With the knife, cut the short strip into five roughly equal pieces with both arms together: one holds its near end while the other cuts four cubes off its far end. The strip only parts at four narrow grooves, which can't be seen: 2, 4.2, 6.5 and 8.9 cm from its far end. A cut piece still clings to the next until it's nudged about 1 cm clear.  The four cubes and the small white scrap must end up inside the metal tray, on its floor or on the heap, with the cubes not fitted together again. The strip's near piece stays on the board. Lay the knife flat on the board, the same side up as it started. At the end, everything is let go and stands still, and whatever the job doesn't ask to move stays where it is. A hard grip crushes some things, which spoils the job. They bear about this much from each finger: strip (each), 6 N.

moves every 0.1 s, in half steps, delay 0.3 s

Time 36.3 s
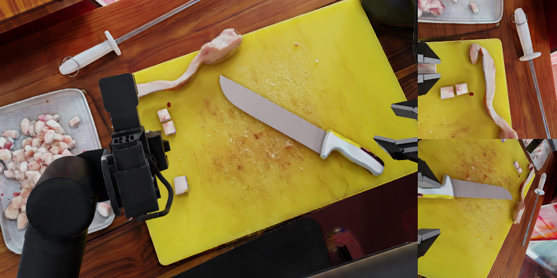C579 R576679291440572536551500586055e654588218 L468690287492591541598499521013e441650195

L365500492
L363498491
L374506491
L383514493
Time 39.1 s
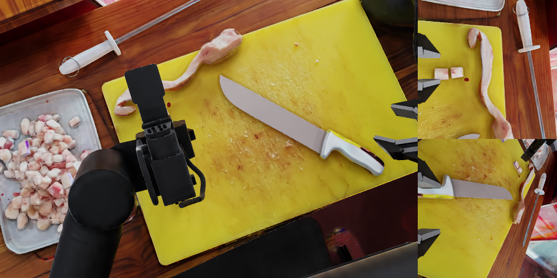C579 R576679291440572536551500586055e654588218 L485693290488591540596500529029e453654200

hold
L495522517500502500500
L492546535500506500500
L489550528500504500495
L491546515500502502495
L495526503500500502495
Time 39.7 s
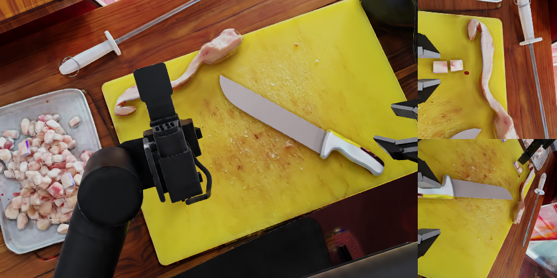C579 R576679291440572536551500586055e654588218 L485697294489591541596499527029e453654202

L498508500500500500495
L498500500500500500495e487496504
L498500500500500500495e487496504
L498500502500500500495
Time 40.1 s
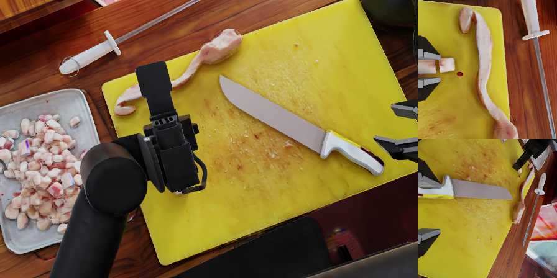C579 R576679291440572536551500586055e654588218 L484703296489591541596500526023e452653203

L498500500500500500495
L498500500500500500495
L500500500500500500495
L487466496
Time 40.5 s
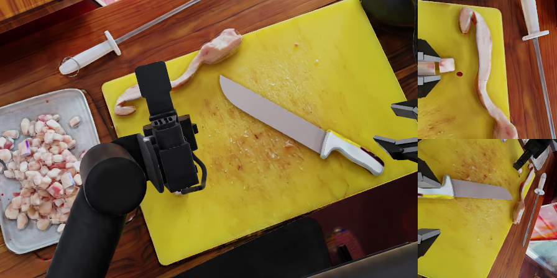C579 R576679291440572536551500586055e654588218 L484703296489591541596500526017e450653204

L471432491
L433430486
L404448479
L382474468
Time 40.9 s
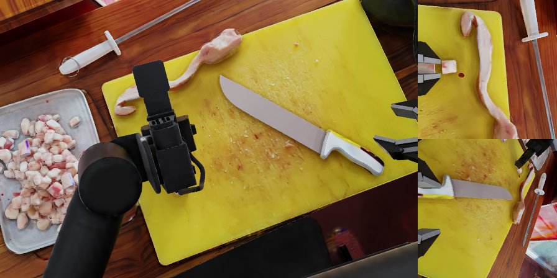C579 R576679291440572536551500586055e654588218 L482697294490591540597499526013e447652202

L380490466
L379500464
L379500464
L388508466
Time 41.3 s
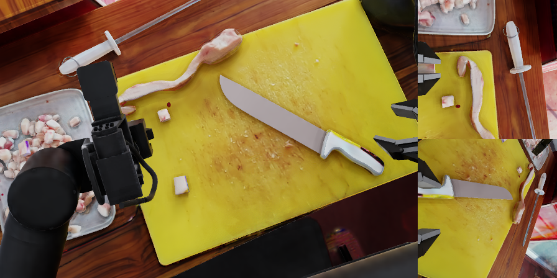C579 R576679291440572536551500586055e654588218 L462690289490591541597499526013e435647196

L398516467
L431534475
L458546484
L487532492
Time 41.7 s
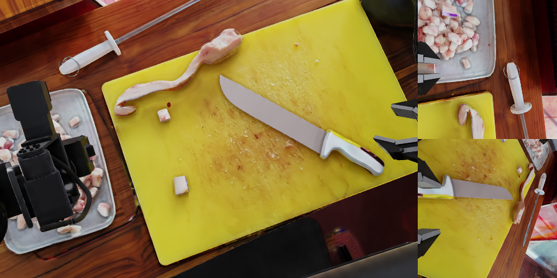C579 R576679291440572536551500586055e654588218 L440692283490590542597498526013e424639187

L497512495
hold
hold
L500500500500500500517
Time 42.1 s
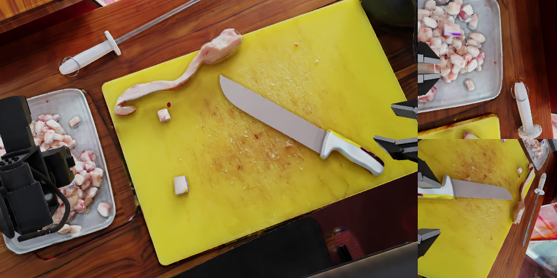C579 R576679291440572536551500586055e654588218 L435697281489591541596500526013e422637183

L500500500500500500517
L519470508500500500512
L538442513
L579454533
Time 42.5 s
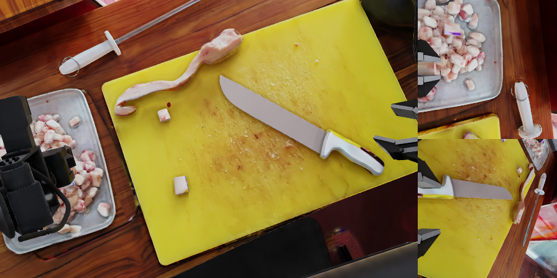C579 R576679291440572536551500586055e654588218 L435697281489591541596500526027e423637184

L606482542502498500500
L629496542
L627498541501498496500
L620500542
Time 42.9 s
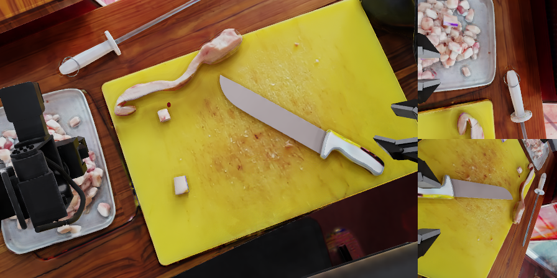C579 R576679291440572536551500586055e654588218 L448690285487591540596501528030e428642190

L621502540
L605510535500500498500
L592518531
L550512515
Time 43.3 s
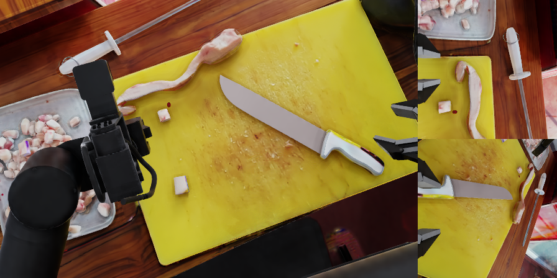C579 R576679291440572536551500586055e654588218 L471691293487591540595500530030e442650201

L520502504
hold
hold
L494522519
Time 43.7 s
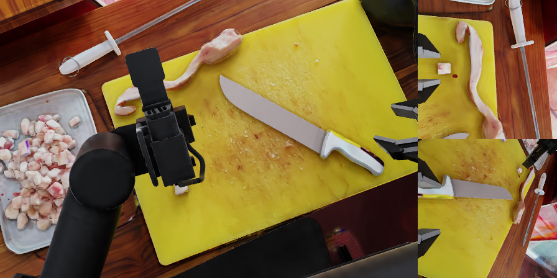C579 R576679291440572536551500586055e654588218 L483693296488591540596500529030e451653206

L489544537
L491550529500500500495
L497544516500500500495
L499526504500500500495
L500508500500500500495
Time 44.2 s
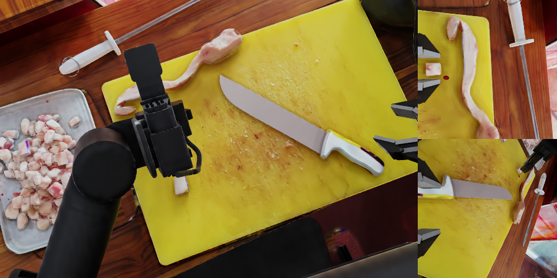C579 R576679291440572536551500586055e654588218 L481699302488591541595499530029e451652208

L500500500500502500495e489496504
L500500500500502500495e489496504
L500500500500500502495
L502502498500500500495
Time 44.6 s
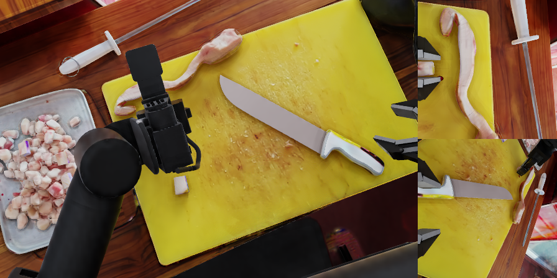C579 R576679291440572536551500586055e654588218 L481703302488591541596499530022e450652209

L502500498500500500495
L502500498500500500495
L484466489
L467432480
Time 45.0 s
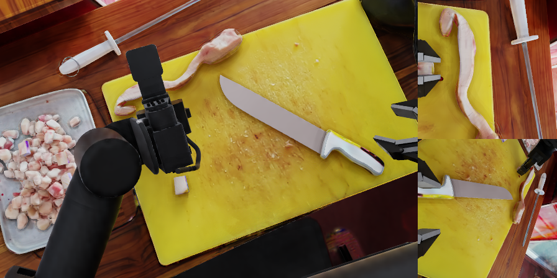C579 R576679291440572536551500586055e654588218 L481703302488591541596500529016e449652209

L431430465
L410448449
L390476435
L388492433
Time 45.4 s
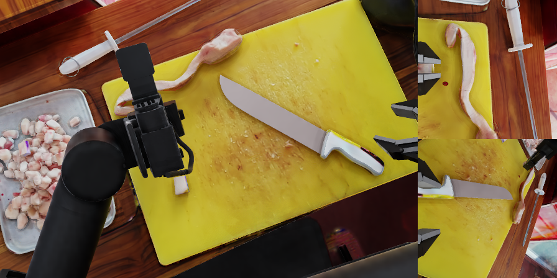C579 R576679291440572536551500586055e654588218 L476693298489591541596498529013e444650205

L387500429
L389500429
L387500427
L387500427
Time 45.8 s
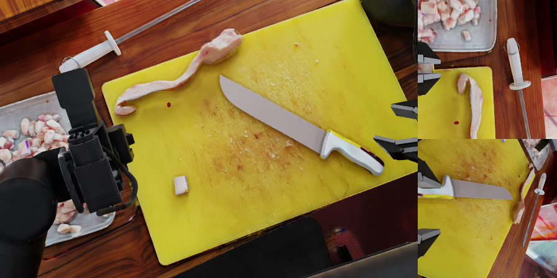C579 R576679291440572536551500586055e654588218 L454690285489590541596498529013e430643190

L392506432
L400514435
L431532453
L455544469
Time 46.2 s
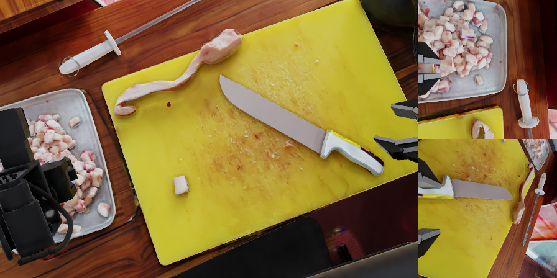C579 R576679291440572536551500586055e654588218 L433690271489590541596499529013e420631175

L482532485
L493510495
hold
hold
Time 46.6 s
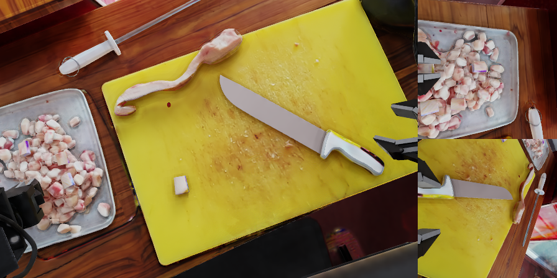C579 R576679291440572536551500586055e654588218 L423697264488591540596500529013e418625167

L500500500500500500518
L500500500500500500518
L500468500500500500513
L502438498
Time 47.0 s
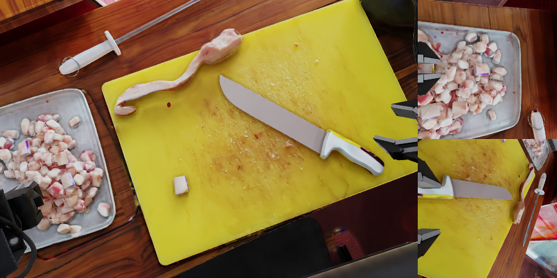C579 R576679291440572536551500586055e654588218 L423697265488591541596500529018e418624166

L506420491508500503539
L514418478511500504539
L522426467509500504528
L520432467509500506509
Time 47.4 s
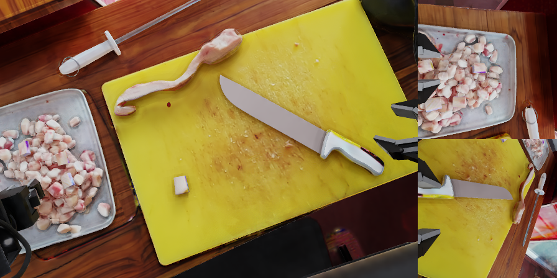C579 R576679291440572536551500586055e654588218 L424687264488590542595499530041e418623164

L512462480506502503500
L503488492
hold
hold
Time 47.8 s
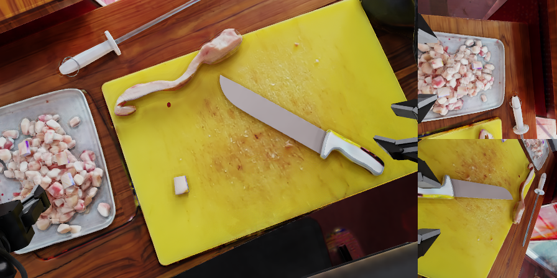C579 R576679291440572536551500586055e654588218 L428675259486587548596499529069e421620157

hold
hold
hold
hold
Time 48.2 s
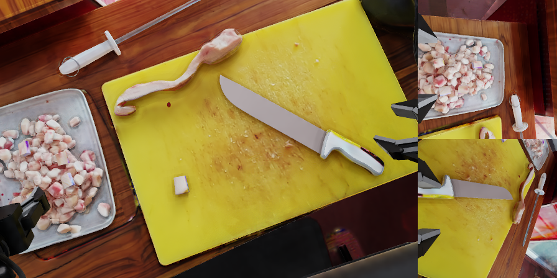C579 R576679291440572536551500586055e654588218 L428674259486587548596499529069e421620156

hold
hold
hold
hold
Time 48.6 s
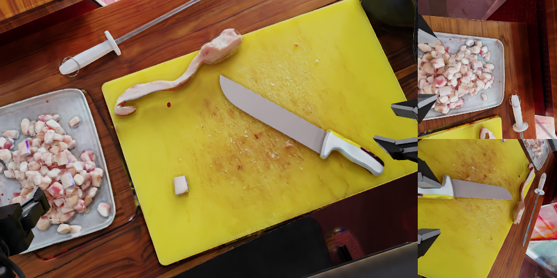C579 R576679291440572536551500586055e654588218 L428674259486587548596499529069e421620156

hold
hold
hold
hold
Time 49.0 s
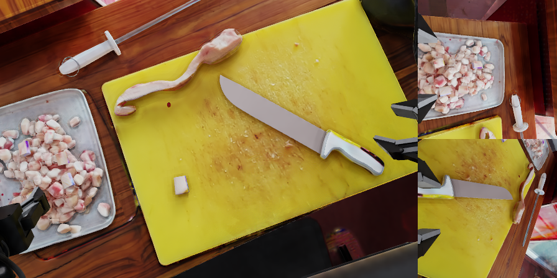C579 R576679291440572536551500586055e654588218 L428674259486587548596500529069e421620156

done
